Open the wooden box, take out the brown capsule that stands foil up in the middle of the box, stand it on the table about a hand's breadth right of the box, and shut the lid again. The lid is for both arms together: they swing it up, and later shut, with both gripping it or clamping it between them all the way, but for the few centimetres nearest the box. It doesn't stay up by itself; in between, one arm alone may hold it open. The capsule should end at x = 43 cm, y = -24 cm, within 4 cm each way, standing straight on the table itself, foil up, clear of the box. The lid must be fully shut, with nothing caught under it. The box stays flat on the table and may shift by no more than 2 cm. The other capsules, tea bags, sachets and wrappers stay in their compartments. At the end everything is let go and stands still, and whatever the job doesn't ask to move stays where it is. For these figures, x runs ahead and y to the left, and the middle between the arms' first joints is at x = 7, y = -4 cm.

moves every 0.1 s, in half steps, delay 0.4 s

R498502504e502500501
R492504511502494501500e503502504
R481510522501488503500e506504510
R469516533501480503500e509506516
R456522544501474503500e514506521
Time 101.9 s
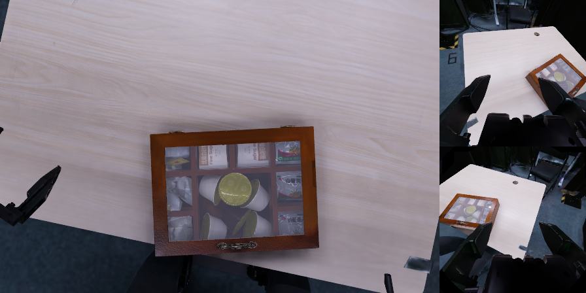C589 R575627209483557580598502520082e550612146 L445633253548559565583493445082e442619185

R443528551501470503500e514508525
R430532555501464503500e515508531
R418534556499458502500e518508535
R408538553498452499500e520506538
R398540547499448497500e519506540
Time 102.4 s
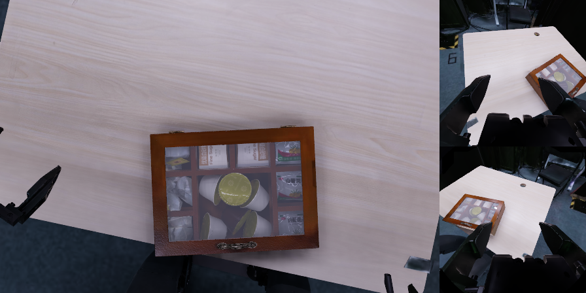C589 R569629216472555578595505531082e551613149 L445633253548559565583493445082e442619185

R388544540497446496500e517506541
R383546528498444495500e516504543
R381548515498442492500e516502543
R382550500497442489500e516500543
R388552488498442487500e516498543
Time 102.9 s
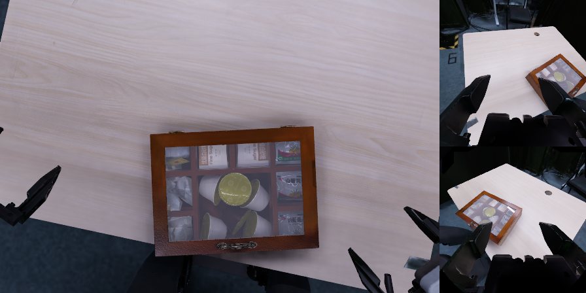C589 R550637227447554565580505560082e555615157 L445633253548559565583493445082e442619185

R398554475497442485500e512496541
R411556463497444485500e512496541
R423556457498446483500e511494538
R438554451498450483500e512494533
R452550449498454483500e508494532
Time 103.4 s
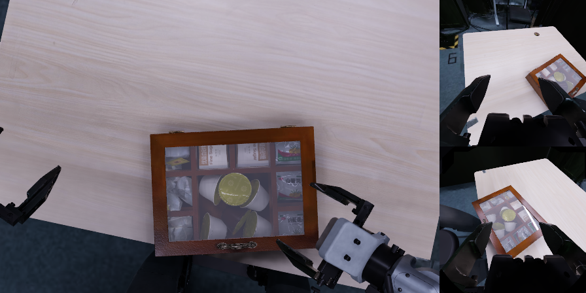C589 R525648229428560535545502589082e558615167 L445633253548559565583493445082e442619185

R465546452497458485500e508494527
R476540455499464486500e507494524
R484534462499470488500e506494519
R491526470500478491500e504494514
R495514484501486494500e503496511
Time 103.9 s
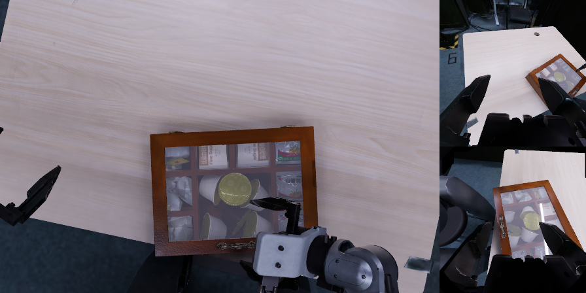C589 R513658221428569510515501599082e560614173 L445633253548559565583493445082e442619185

R498506495502492496500e502498505
hold
R500498504
R499496506
R499496506
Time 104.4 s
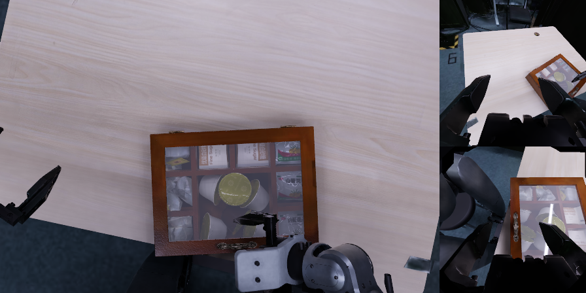C589 R510664213433574496497503600082e561613177 L445633253548559565583493445082e442619185

R500496504
hold
hold
R499502502500500500494 L495510497513504527500
R499504502500500500494 L489518494524508552500
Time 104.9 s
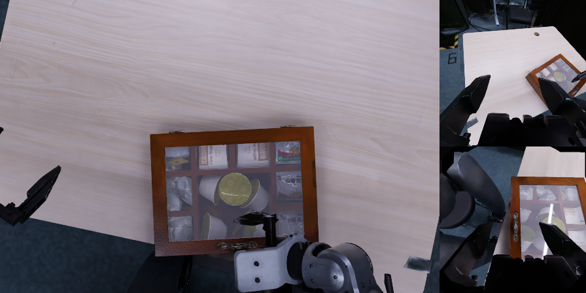C589 R510664214433574496496501600082e561613177 L445633253548559565583493445082e443619183

R499510502500500500488 L487522495534512573494
R500516500500500500488 L487516500538514577494
R498520499500500500488 L489514499540516578489
R500520500500500500488 L490514497540516578492
R500518500500500500488 L493516496540518578490
R500518500500500500488 L494520494538518577493
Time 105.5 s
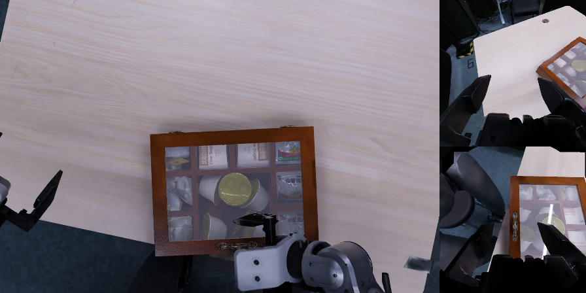C589 R510665214433574496496501600071e561613177 L443637251531562572577528443077e446619176

R499514497499500502488 L497528485537524574488
R499508497499500502488 L500536475535528573490
R498504499500500500488 L519546444531546557488
R498500499500500500488 L536552420525562543493
R498500499500500500488 L557544401518576521491
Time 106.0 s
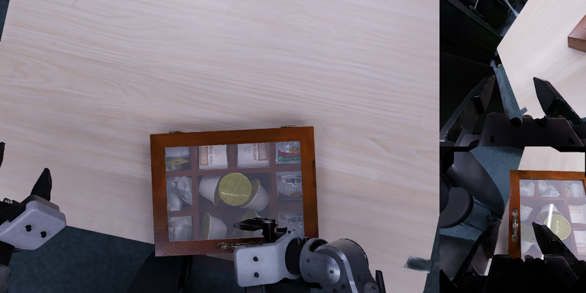C589 R510669214433574497496501600053e560614178 L439641250505549587540579453061e449615164

R498500499500500500488 L570534395513582505494
R498500499500500500488 L581524391511582492492
R498500499500500500488 L584522391507582488494
R500500500500500500488 L589530393506578485491
R500500500500500500488 L592536397503578486493
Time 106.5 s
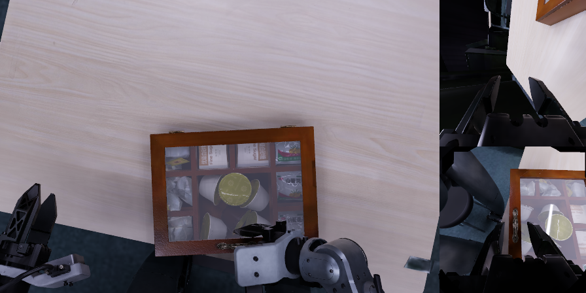C589 R510669214433574496496501600035e560614178 L447648235532534588494594466045e443609160

R500500500500500500488 L587558422501558489491
R500500500500500500489 L579578442498542495494
R500500500500500500491 L554578468496520498500e513540548
R500500500500500500493 L531570480495510502500e508530548
R500500500500500500494 L508544486494502503500
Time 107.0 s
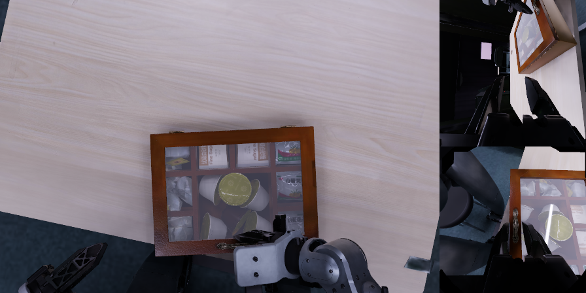C589 R510669214433574496496501600018e560614178 L465653218575523562488597479034e436607165

R499500502500502500495 L501522489495498502500
R501500503500502500495 L498508487
R501500503500502500495 L496504491
R501500503500502500504 L496504491
L498502492
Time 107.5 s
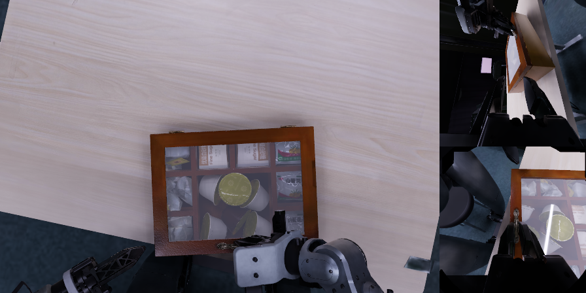C589 R510669214433574496495501600007e560614178 L475665215584521550486597482030e438614174

L497502494
hold
hold
hold
hold
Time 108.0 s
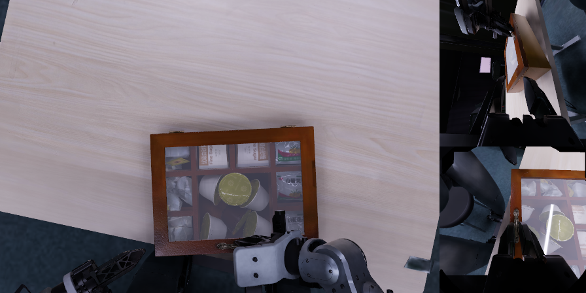C589 R510669214433574496495501600007e560614178 L475666214583522551486597480030e438614174

R502488501494500499500 L499500497
R501478503487500500500 L500498496
R501470503480500499500 L505498498500502500500
R500468504479500500500 L513498505e492496511
R499478502486500501500 L532500517e496502516
R499488502493500501500 L547502527
R500494500 L551500527
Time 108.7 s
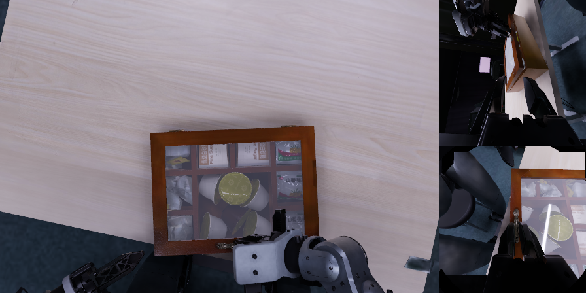C589 R510668214433574493496506600007e560614179 L475666213583523551486597480030e438614174

R500496500 L544500524
R498496499 L521500511
L505498503
L498498499501500498494e491496509
L498498499501500498494e491496509
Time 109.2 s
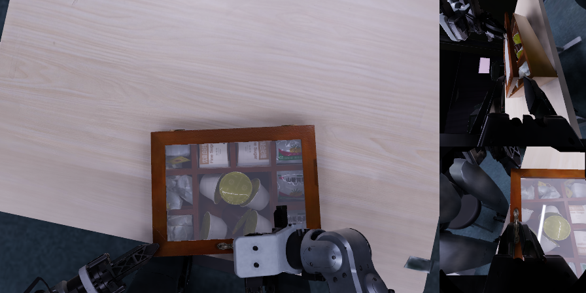C589 R510664215434574489497512599007e560613181 L482666217584523550485597480030e438614176

L500500500500500500488
L505498503501500498488
L503498504500502500489
L503498504500502500492
L503500504500502500493
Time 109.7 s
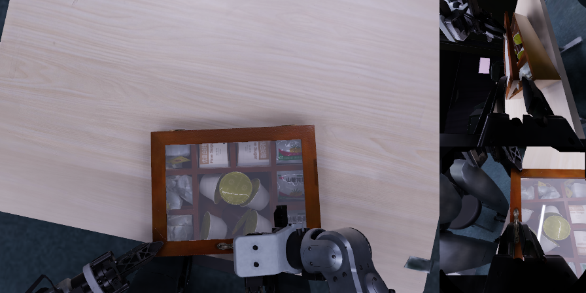C589 R510664215434574488497513599007e560613181 L482666217584523550486597480021e437614177

L502500501500500500495
L502502501500500500495
R499500497500498500521 L502502501500500500504
R501500498500498500521
R501502498500498500516
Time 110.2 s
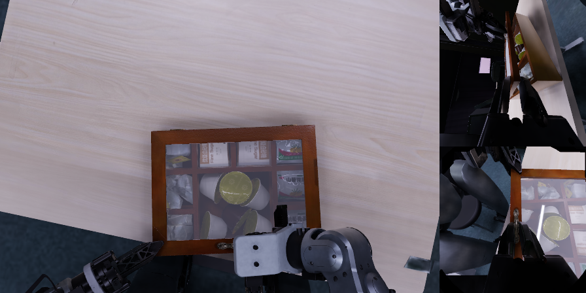C589 R510664215434574488497513599007e560613181 L482666217584522550487597480014e437614177

hold
hold
hold
hold
R524482493
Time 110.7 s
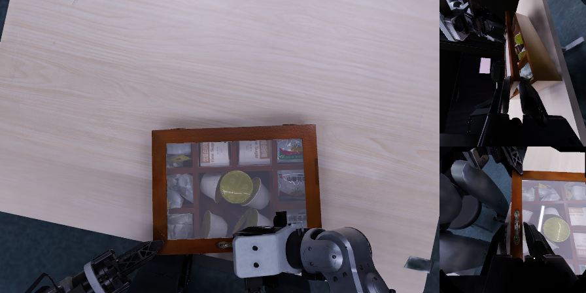C589 R510664215433573488496512599025e560613181 L482666218584522550487597480014e437614177

R546464486
R571458477528502499500
R581466471556504496500
R579478475585502493500
R565480489602500491500
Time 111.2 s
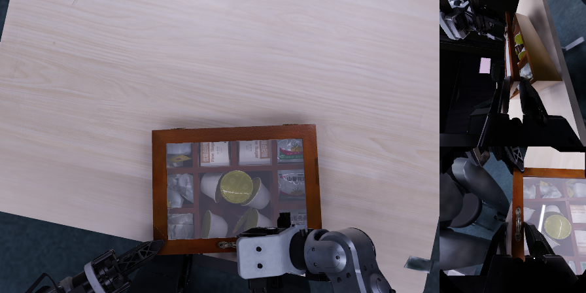C589 R513663214434574487496513599025e562612179 L482666218584522550487597480014e438614177

R555486495608500490500
R554492493607498487500
R555502491604500483500
R554510484600500483500
R548524487597500484500
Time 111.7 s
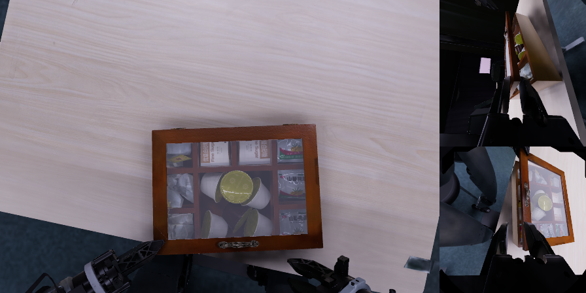C589 R532659207440573533501459591025e571601158 L482666218584522550487597480014e438615177

R545538488594500482500
R516550500556498485500
R490552506519496490500
R473536520498496495500
R467522532
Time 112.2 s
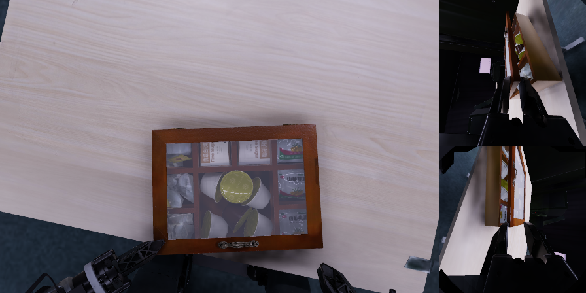C589 R542659210448536577497409541025e566602150 L482666218584522550487597480014e438615177

R474514523495498497500
R481510515
R490508502
R496508495
R498508490
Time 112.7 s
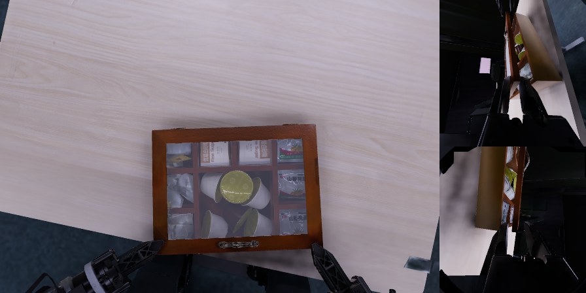C589 R539666217449525582492403524025e560612158 L482666218584522550487597480014e438615177

R498508490
R498506490
R498506490498500499494
R498506492497500501494
R498504495498500499488
R498504495498500499488
R499500497500500500489
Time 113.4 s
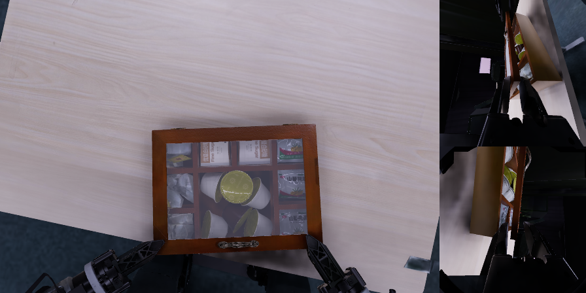C589 R537666219448525582491403524025e559613160 L482666218584522550487597480014e438615177

R500498500500500500492
R500498500500500500495
R499498502500500500495
R499500502500500500504
hold
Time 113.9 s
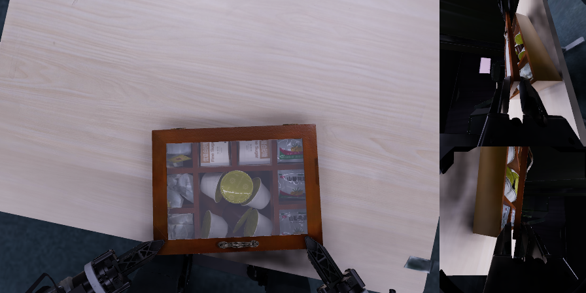C589 R537667219448526582491404525014e559613159 L482666218584522550487597480014e438614177

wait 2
R500496500497500501500 L500494500497500501500
R500490500493500501500 L500488500494500499500
R500474504486500501500 L501474503483500498500
R499460506478500502500 L500462504475500496500
R499442515468500501500 L501444512464500495500
R499430522461502502500 L499434518458500493500
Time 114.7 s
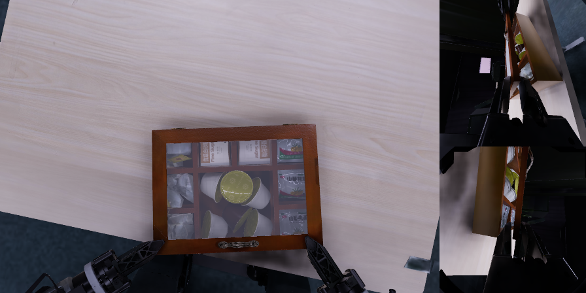C589 R537666219449527581491404526014e560612158 L482665218584522550487597479014e436613177

R500422534458502502500 L500428530455498492500
R501422541458502502500 L499426536453496491500
R500424547458504502500 L500428543452496492500
R499426552458504502500 L499430549452494492500
R501430557458506502500 L498434555453494491500
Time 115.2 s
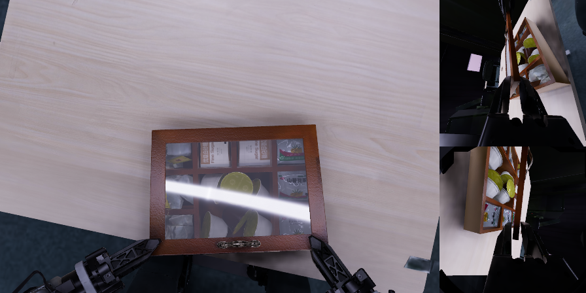C589 R537657220449544574491412546014e566606153 L482656220584531544489590459014e431607176

R502434560457506504500 L498436558451492490500
R502440564457508504500 L498442563450492491500
R502446564455508503500 L499448565450490491500
R501454566454508500504 L500456568449490493500
R500460568453508502500 L498464567449490493500
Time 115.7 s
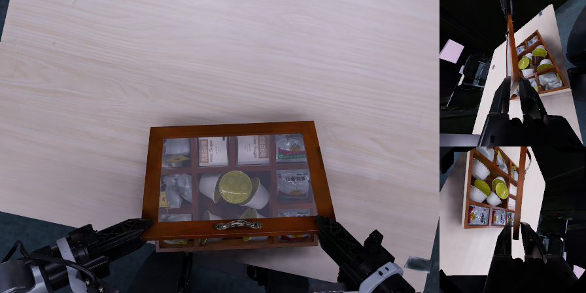C589 R536642231449568553491435575013e572601163 L481642230585542530493568427013e424598184

R500472564458506502500 L495474563453492495504
R499480556461506504500 L494482558457492495500
R501490541471504503504 L495490543467494498500
R501496528478504502500e490470549 L496496529476494498500
R501500514488502501500e498478524 L495502513487496500500
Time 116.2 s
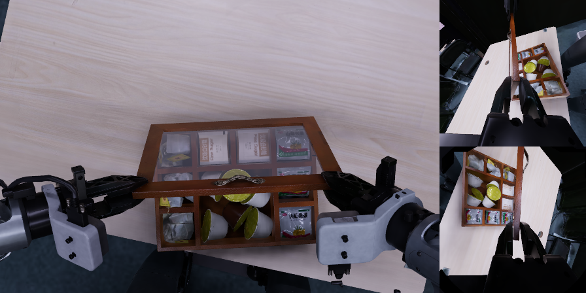C589 R536632245451582530493463593011e572600185 L482633244586547518498539408012e422593196

R502502505493502501500 L497504505493498501500
L497504501
hold
hold
L497502501
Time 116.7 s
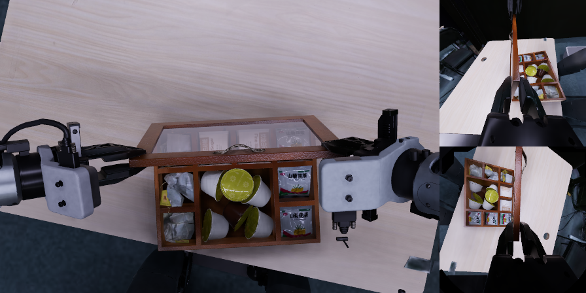C589 R535630251450585520494474596010e569595197 L481631250587547513501526403011e424594202

R502500501497502501520
R502500501497502501520
R500494504501502503514
R499488511505502503500
R500488509
R499492506
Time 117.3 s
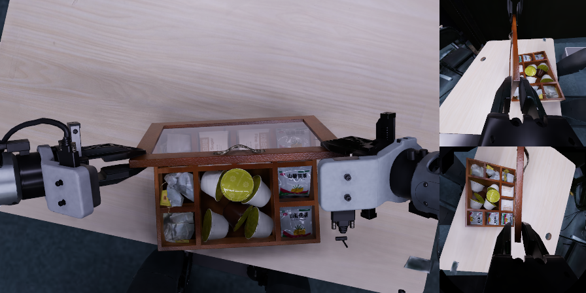C589 R536632250451585517494477597020e569595197 L481632250587547513501525403012e424594202

R500494504
R500496504
R499496502
hold
hold
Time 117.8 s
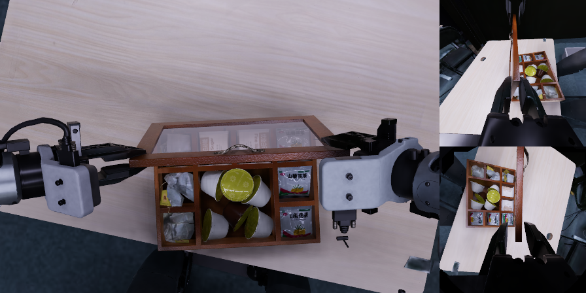C589 R536631251450585518495477597027e569595197 L481631250587547513501524403012e424594202

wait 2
R513484500500500500507
R530470500500500500507
R555456486500502500516
R571452474498502499513
R561490446496514503519e546464436
R535532426494526508514e543480412
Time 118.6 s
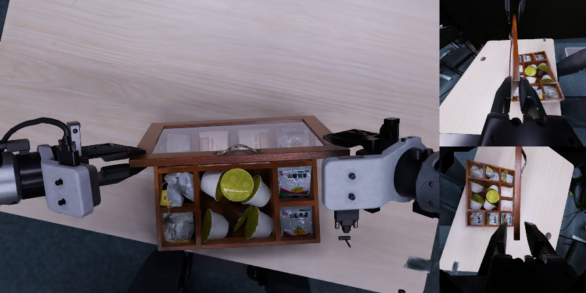C589 R537629251450585519495476597031e571594195 L481631250587547513501524403012e424594202

R505570414490536510517
R480578423492538514511
R466574441494546511509
R457574450494552508505
R439568465491558509500
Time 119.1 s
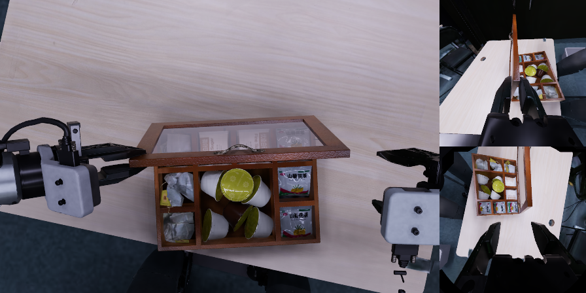C589 R549630239451585522509480598056e577590184 L481631250587547513501524403012e424594202

R433566473486562509500
R425562483484564509500
R426564485480566507500
R422570492481556506500
R421576499482548504500
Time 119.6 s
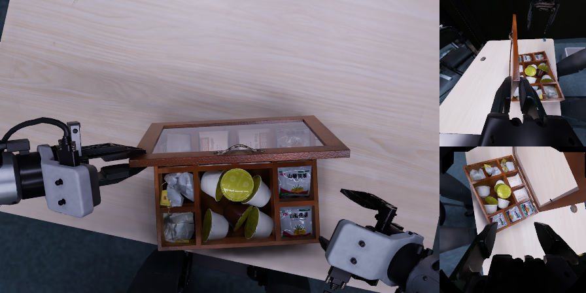C589 R537645230455581537548487587063e573600173 L481631250587547513501524403012e424594202

R433586507488528498500
R440592511491514495500
R458580507495502493500
R460562506
R478536499
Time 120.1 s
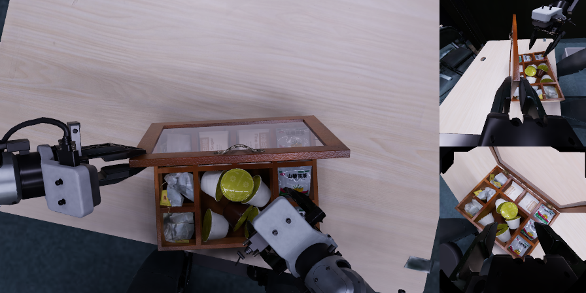C589 R517657232464581546579500562063e556616177 L481631250587547513501524403012e424594202

R484518496
R490506493
R489504492
R487504491
R489504492
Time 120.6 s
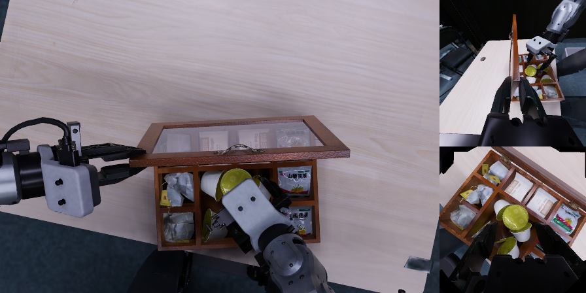C589 R513669235468583545580499559063e547619179 L481631250587547513501524403012e424594202

R491504491
R495504493
R496502495
hold
hold
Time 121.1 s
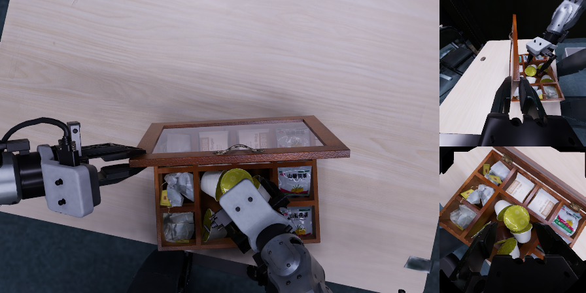C589 R512669234468583545580498560063e547619179 L481631250587547513501524403012e424594202

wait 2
R498508508
R498514517
R498518517
R498518512
R498518508
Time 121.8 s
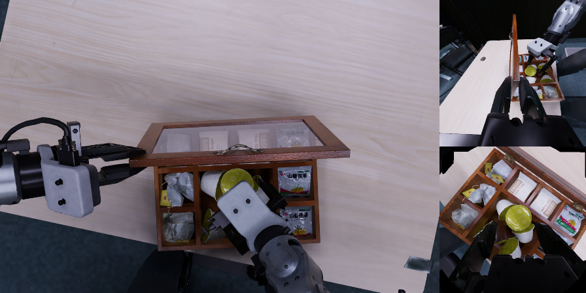C589 R511669234467583544579499561063e547620179 L481631250587547513501524403012e424594202

R498516508
R497512505
R498508504
R498504504
R498500504
